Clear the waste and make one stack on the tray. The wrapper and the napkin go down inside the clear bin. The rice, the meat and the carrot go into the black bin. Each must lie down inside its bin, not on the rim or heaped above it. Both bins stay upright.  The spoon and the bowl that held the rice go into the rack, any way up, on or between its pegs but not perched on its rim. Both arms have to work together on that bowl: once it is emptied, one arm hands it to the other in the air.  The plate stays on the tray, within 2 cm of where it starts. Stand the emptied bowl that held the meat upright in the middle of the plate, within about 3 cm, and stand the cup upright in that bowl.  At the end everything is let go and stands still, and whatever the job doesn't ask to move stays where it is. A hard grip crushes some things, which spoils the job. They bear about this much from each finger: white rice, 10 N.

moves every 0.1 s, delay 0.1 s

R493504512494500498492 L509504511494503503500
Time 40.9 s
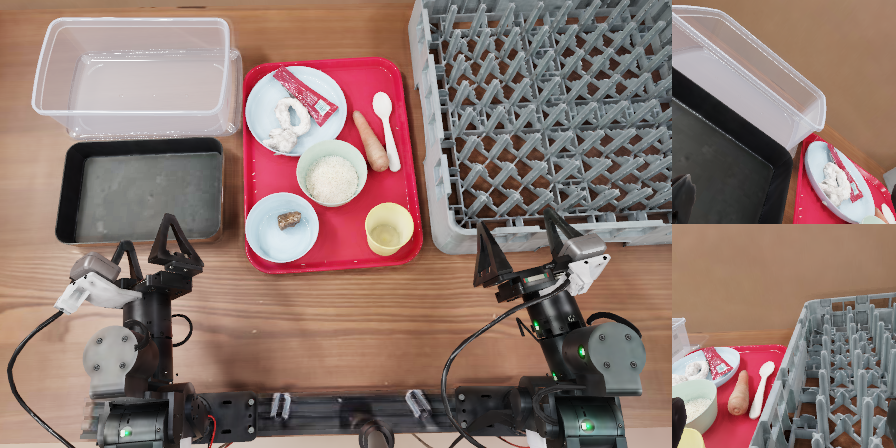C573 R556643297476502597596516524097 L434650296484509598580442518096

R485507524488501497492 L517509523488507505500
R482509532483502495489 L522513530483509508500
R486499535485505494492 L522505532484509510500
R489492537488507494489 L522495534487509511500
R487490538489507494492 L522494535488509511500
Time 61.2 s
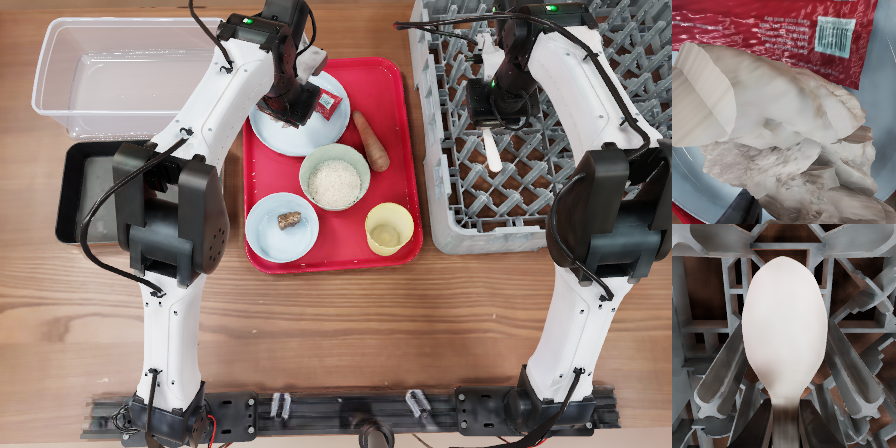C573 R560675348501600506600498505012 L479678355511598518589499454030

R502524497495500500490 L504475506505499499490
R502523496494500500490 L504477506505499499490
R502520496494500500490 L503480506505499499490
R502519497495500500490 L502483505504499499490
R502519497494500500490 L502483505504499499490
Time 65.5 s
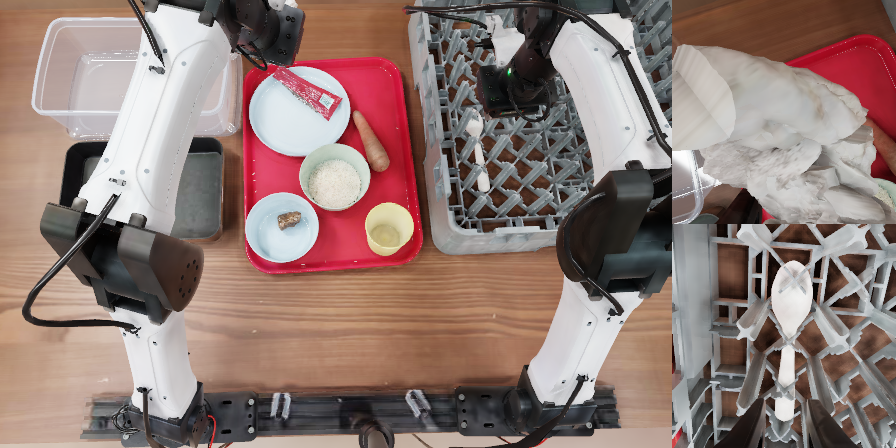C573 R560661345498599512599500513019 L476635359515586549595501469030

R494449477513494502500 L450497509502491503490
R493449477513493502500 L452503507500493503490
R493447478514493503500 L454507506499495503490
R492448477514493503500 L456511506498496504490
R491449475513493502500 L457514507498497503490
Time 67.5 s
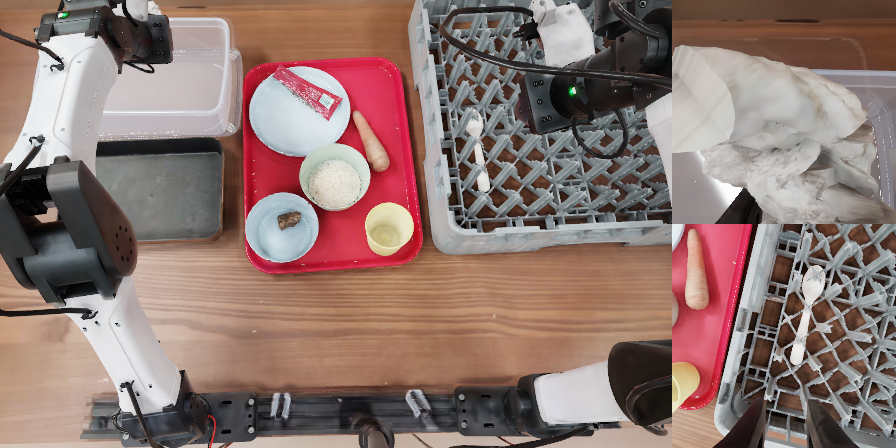C573 R557628328489593536596500528019 L423660378496579561600503502030

R496487494504499500500 L496555497493497500490
R496487494504499500500 L497548495493497500490
R497488495504499500500 L497543493494498500490
R499490496 L497538492494498500490
R500495498 L497534491493498501490
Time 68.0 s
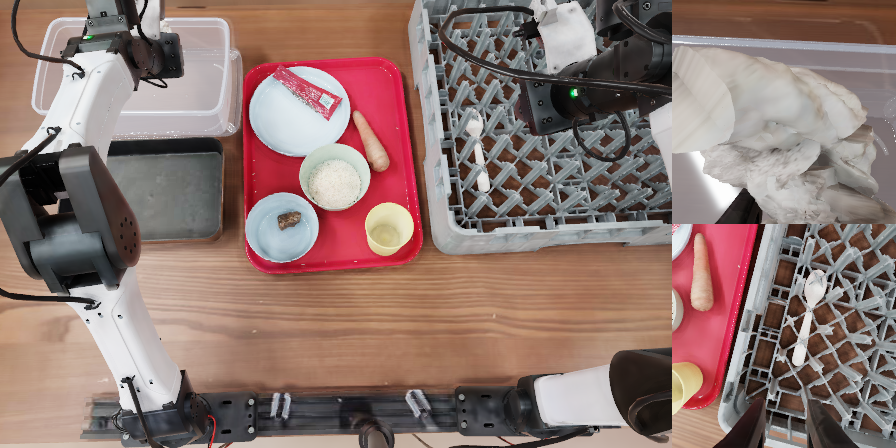C573 R556626327489592538596500529019 L423671379496579561600501504030

L497530491493499501490
L496527492494499501540
L497526492494499501540
L497526492494499501540
L497526492494499501513
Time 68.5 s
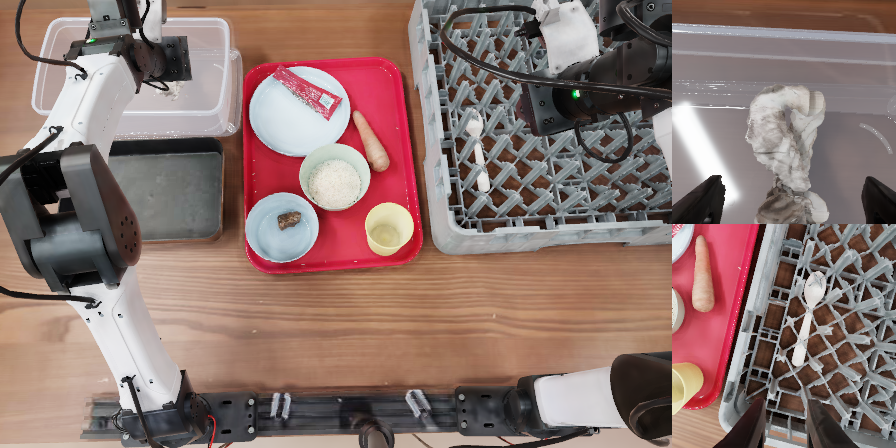C573 R556625327489591539596499529019 L423672379496579561600501504070

L497526492494499501507
L497527492494499501500
L497520493494499501500
L497507495496499501500
L497497497
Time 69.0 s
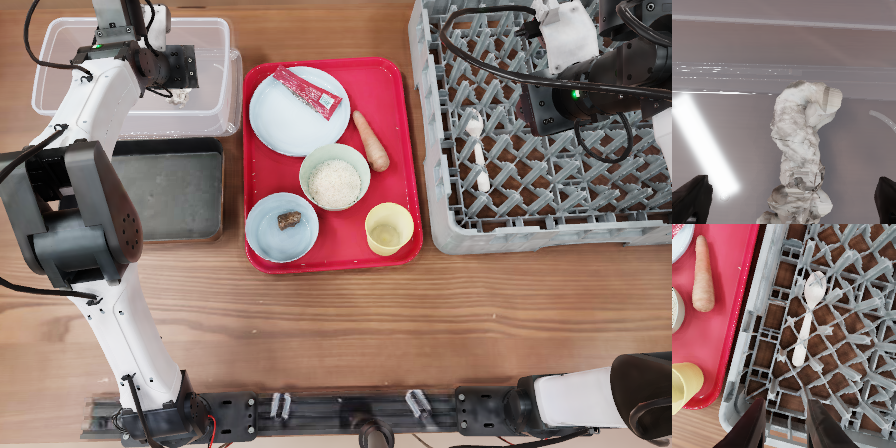C573 R556625326489591539596499529019 L423678378496582557600502505080

L497492499
L497487501
L497483503
L497482505
L497484504503499501500
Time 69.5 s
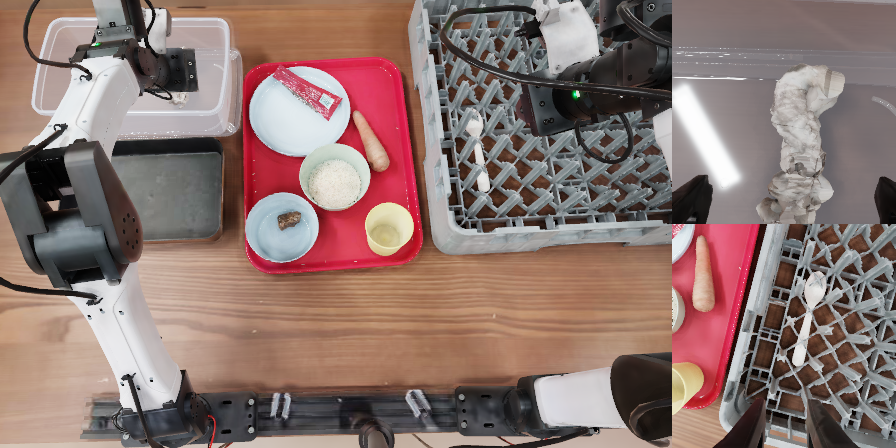C573 R556625326489591539596499529019 L423678376496584555600502505080

L497486503
L497487503
L497487503
L497487503
L497487503
L497487503
L497487503
L498488502
L498491501
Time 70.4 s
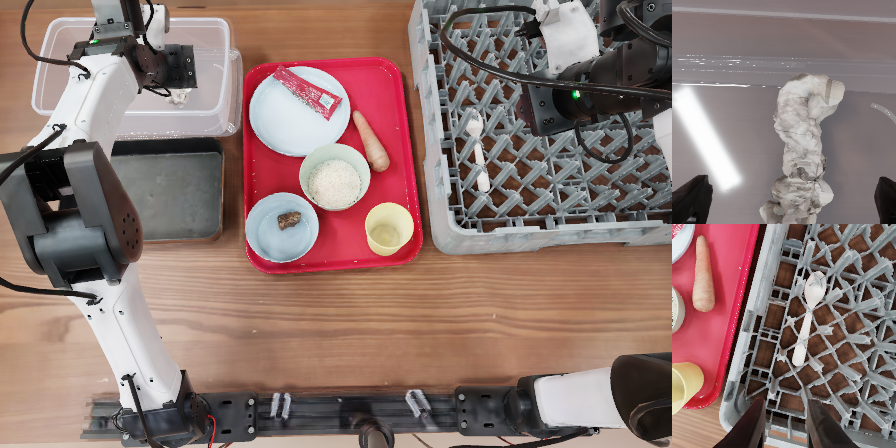C573 R556625326489591539596499529019 L423676377495583555600502505080

L499492501
L499492501
L499492501
L499493501
L499493500
L499493500
L499493500
L499493500
L499493500
L499493500
L499493501
L499494501
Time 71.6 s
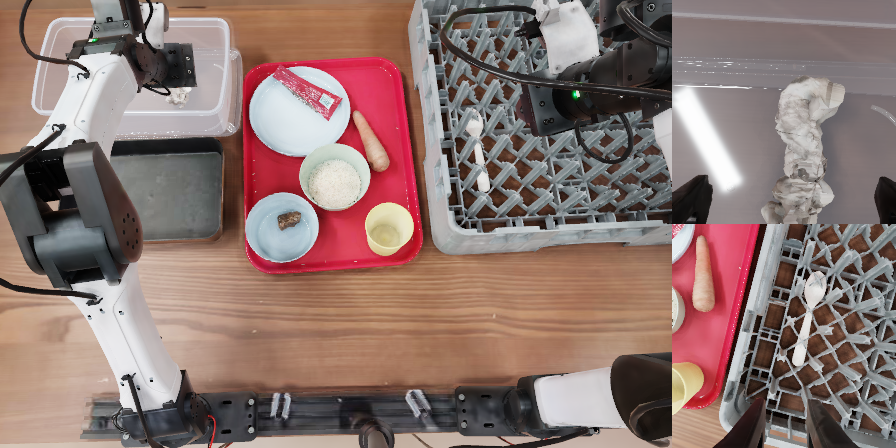C573 R556625326489591539596499529019 L423676377495583556600502505080

L499495501
L499496500
L499497500
L500483497
L501469493501499500500
L501456493503497500500
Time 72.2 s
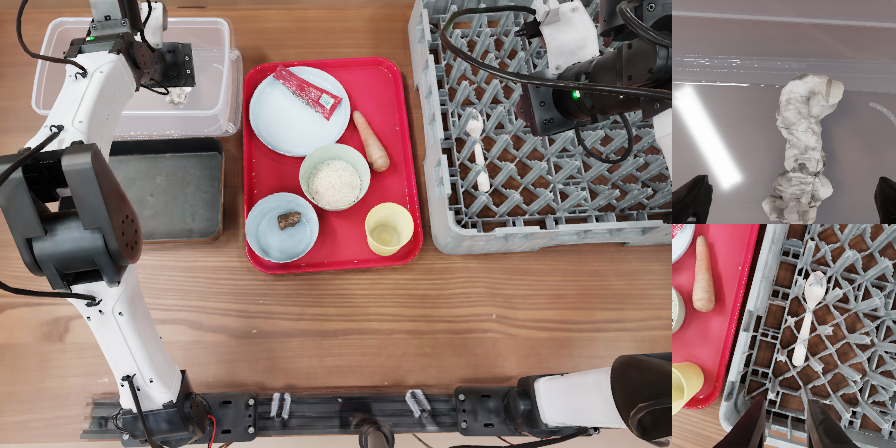C573 R556625326489591539596499529019 L423674376495584554600502505080

L500448495505495500500
L502450495504494499500
L504455494503494499500
L511462493503493499500
L517465492503493499500
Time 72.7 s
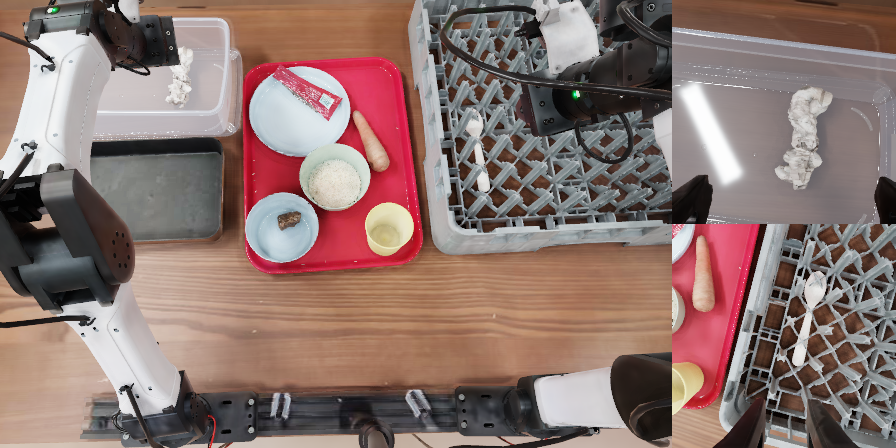C573 R556625326489591539596499529019 L422655372492582556599501513080

L531473492503493498500
L541480494503493498500
L546493494502493498500
L547505493500492498500
L545515492499492499500
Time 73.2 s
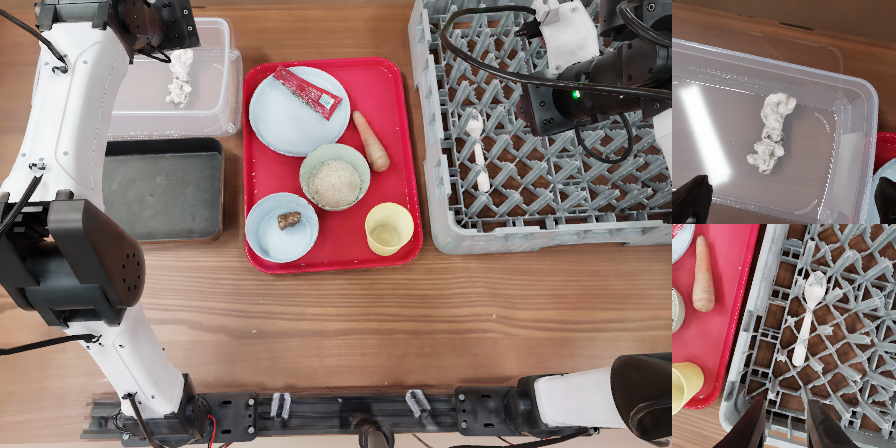C573 R556625326489591539596499529019 L434643370489579560598499521080

L544519492498491499500
L543519492499491499496
L542517492499491499500
L542519492499492499500
L542519492499492499500
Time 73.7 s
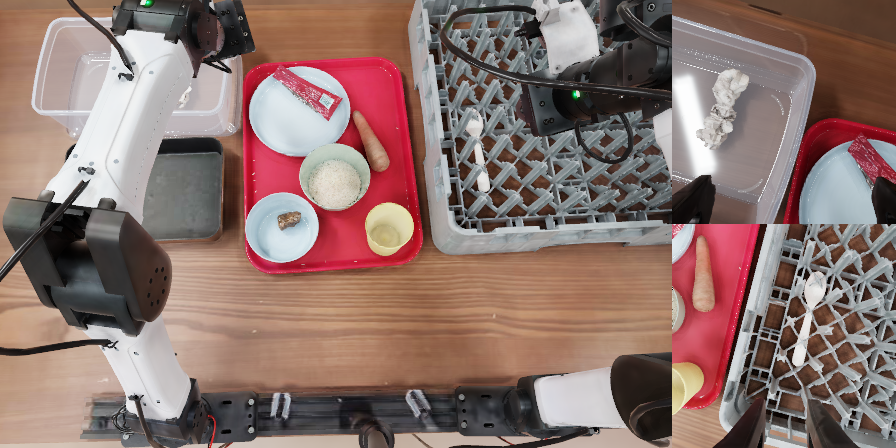C573 R556625326489591539596499529019 L452644368485579560596496529077

L543522492499492500500
L543525492498492500500
L543528492497491501500
L543530494497491501500
L543530497498491501495
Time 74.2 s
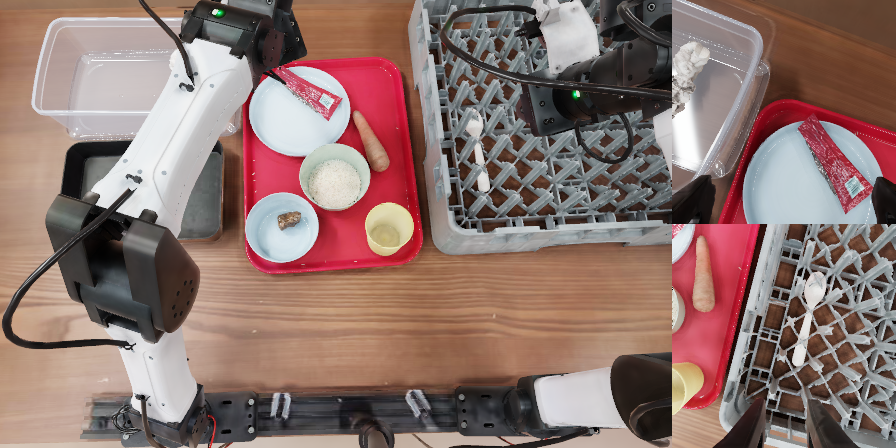C573 R556625326489591539596499529019 L469645364482577561593493536077

L543528497498491501495
L540532499499491501500
L539538502500490500500
L526550505499490501500
L515558508498490501500
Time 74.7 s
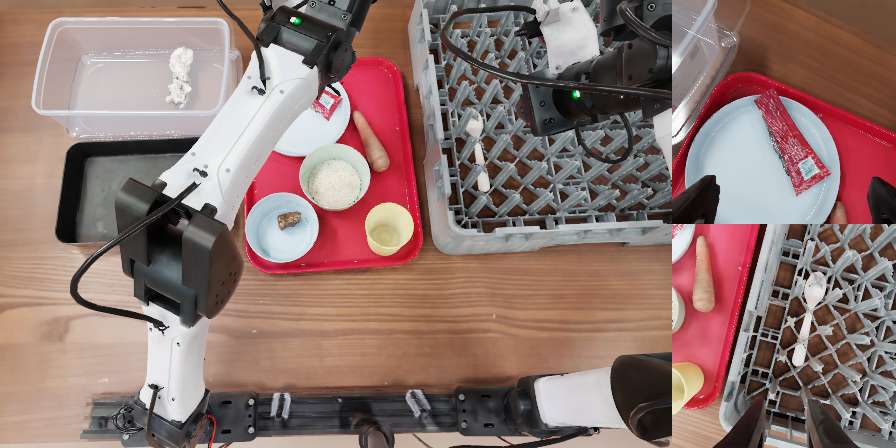C573 R556625326489591539596499529019 L486650364479577560589490544072

L505558511499492502500
L500554509498493502500
L497552505497495503500
L497548500495497504500
L497548498494498505500
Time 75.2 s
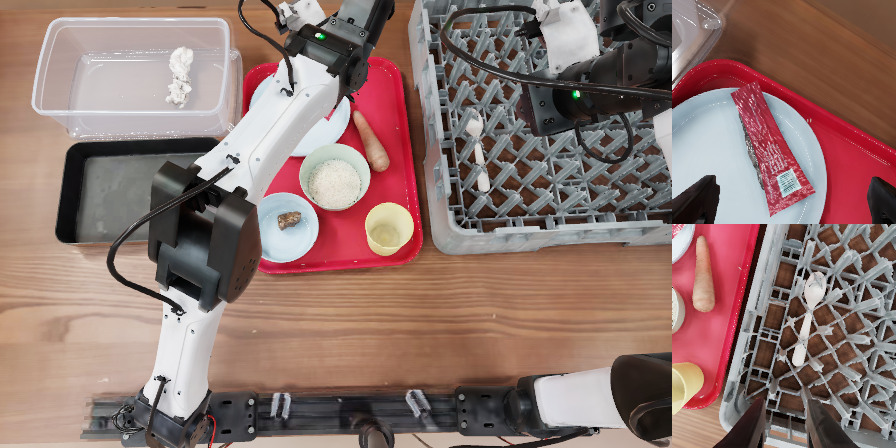C573 R556625326489591539596499529019 L489660368476575561585485551072

L496546499494498505500
L495546499494499505500
L494546499494499505500
L494545498493499505500
L494545498493499505500
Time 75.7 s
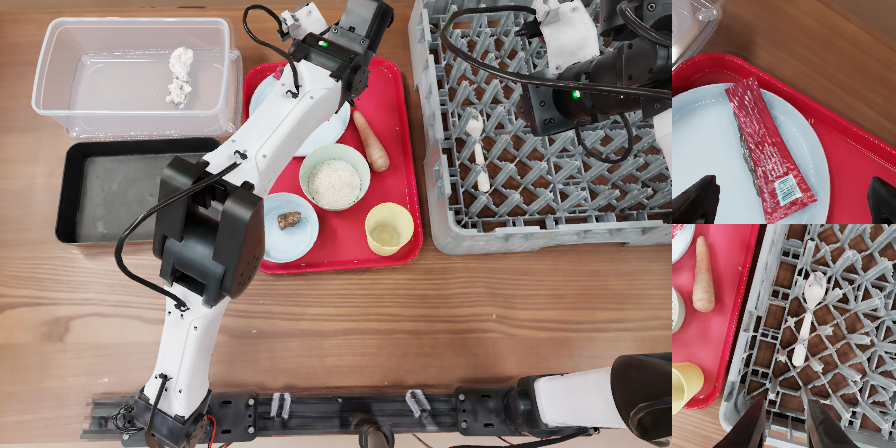C573 R556625326489591539596499529019 L489665370476575561584485552072

L494544498494499505500
L494543498494499504500
L494540496494499505500
L495539495493499505500
L496537495493500505500
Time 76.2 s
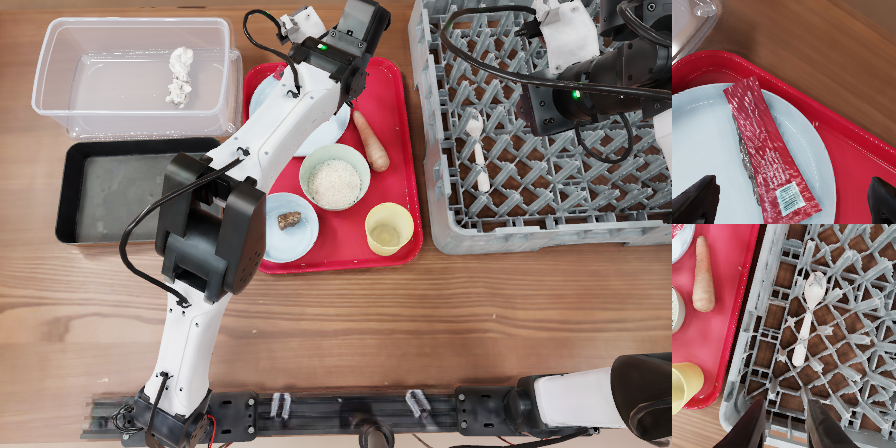C573 R556625326489591539596499529019 L488668371475575561583485553072

L496536495494500505500
L496534495494500505500
L496534495494500505500
L496534495494500505500
L496534495494500505500
L496534495494499505500
L496534495494499505500
L496530495494500504500
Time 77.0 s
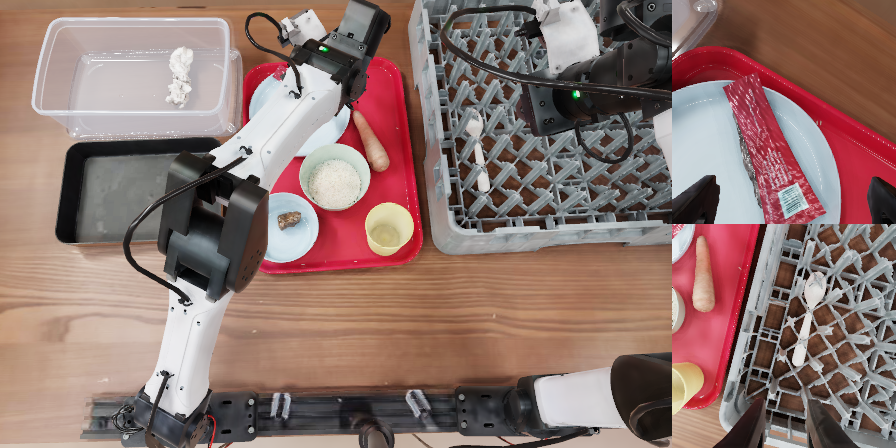C573 R556625326489591539596499529019 L488670371474576560584486553072

L496522495496500503500
L497520495496500503500
L497519496496500503500
L497517497497500502500
L497517497497500502500
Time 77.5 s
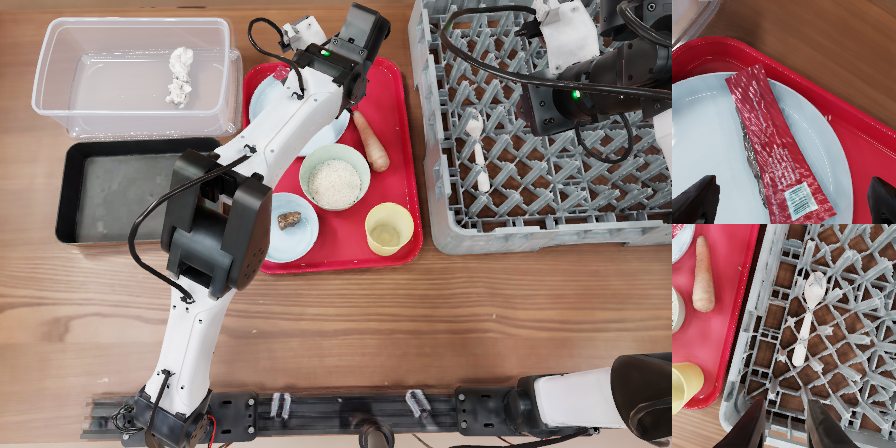C573 R556625326489591539596499529019 L488673370473576559584488553072

L497517496497500503500
L497517496497500503500
L497516497497500502500
L497516497497500502500
L498516497497500502500
L498516497497500502500
L498516497497500502500
L498515497497500502500
L498516497497500502500
L496522500499494500500
L494528502501488497500
L492536505503485495500
L491537508504484494500
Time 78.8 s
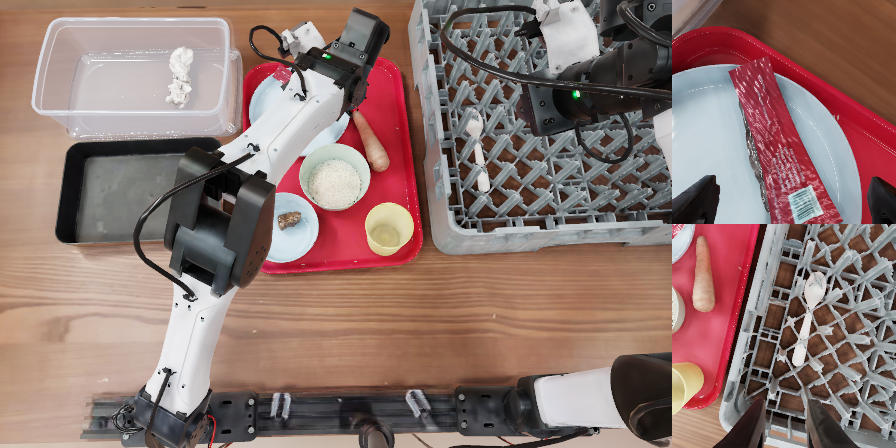C573 R556625326489591539596499529019 L487677371472576558580486558072

L490537508503488496500
L491540506501493499500
L493539503499496500500
L494541499497498502500
L495533496497499502500
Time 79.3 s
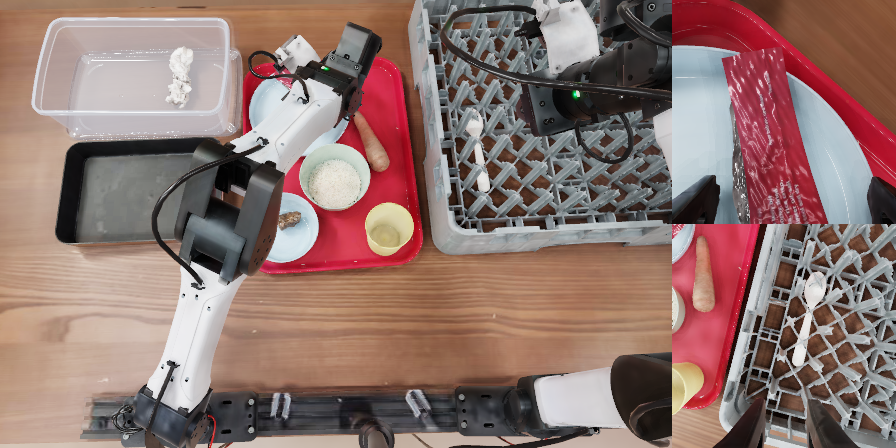C573 R556625326489591539596499529019 L485687375470575559572478565072

L496525495496499502500
L496525492495500502460
L497525492494500502460
L497523492495500502460
L498522493495500502460
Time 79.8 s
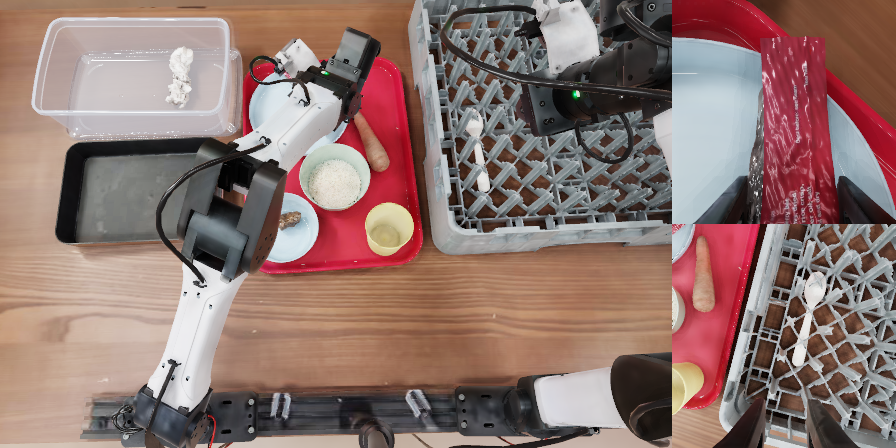C573 R556625326489591539596499529019 L485689376469574560572477566041

L497522493495500502460
L498522493495500502460
L498522495495500502490
L498522496495500502490
L499522498495500501490
L500522499495500501490
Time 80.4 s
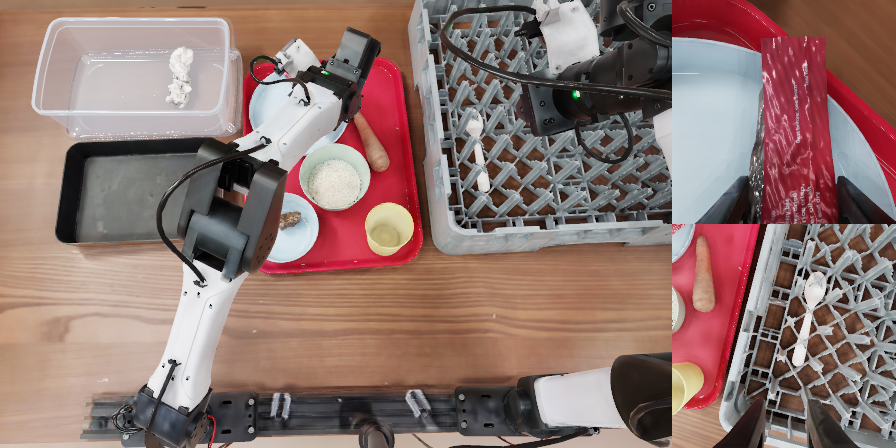C573 R556625326489591539596499529019 L484689376468574560572477566041

L500510500495501501490
L500498500495501501490
L501487501497501500490
L504476505
L504471504
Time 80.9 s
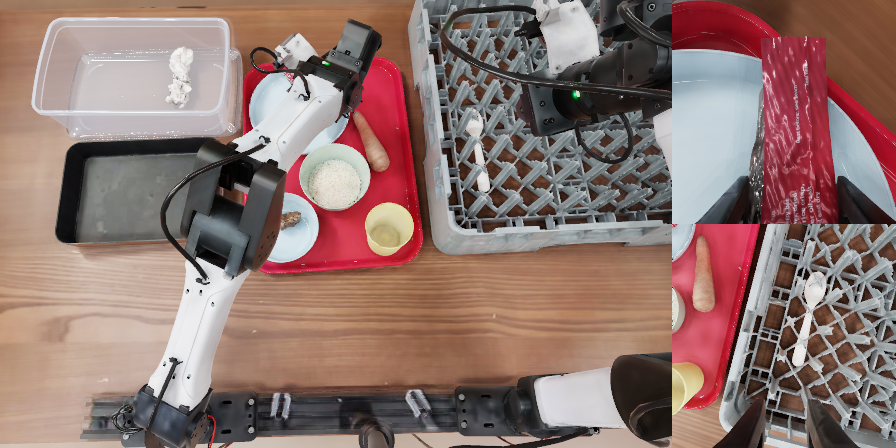C573 R556625326489591539596499529019 L484686376466575557572482567041

L504466504502501498490
L504464504503501498490
L504460503504501497490
L504464504505501497490
L504472503504501497490
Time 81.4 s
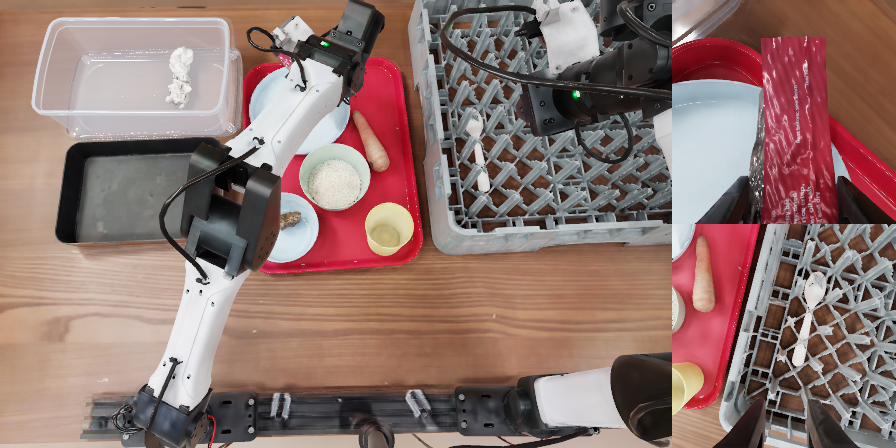C573 R556625326489591539596499529019 L484677376466575556572482567041

L504476503503501498490
L504478503503501498490
L504481503504501497490
L503486501503501498490
L503486501
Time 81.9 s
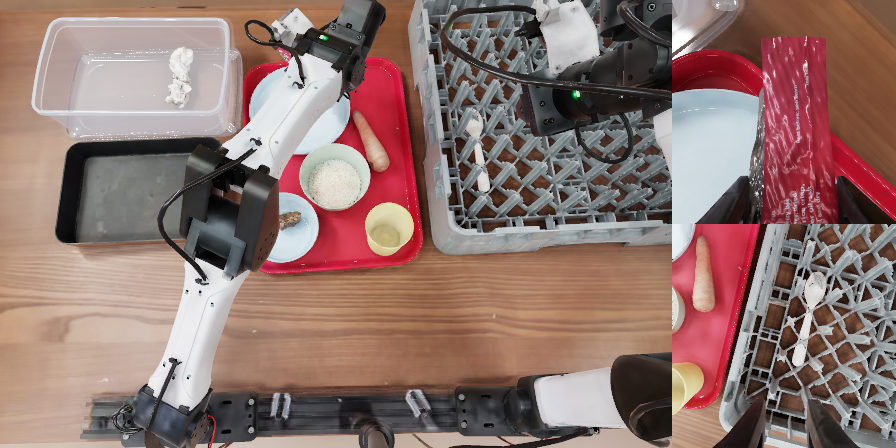C573 R556625326489591539596499529019 L484674377467575557572480567041

L503487499
L503487499
L502487500
L502487499
L503487499
L503487499
L502487499
L503487499
L502487499
L502487500
L502487500
L503487500
L503487500
L503487500
L503487500
L503487500
L502487500
L503487500
L502488500
L502489499
L502489499
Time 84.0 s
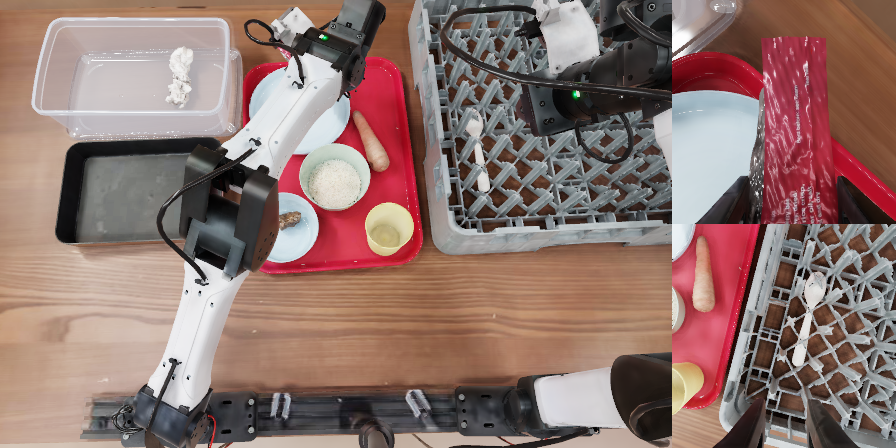C573 R556625326489591539596499529019 L484674377467575558571480567041

L502489499
L502490499
L502491499
L502491499
L503477500505500498490
L503463500509499497490
L502451500512497496490
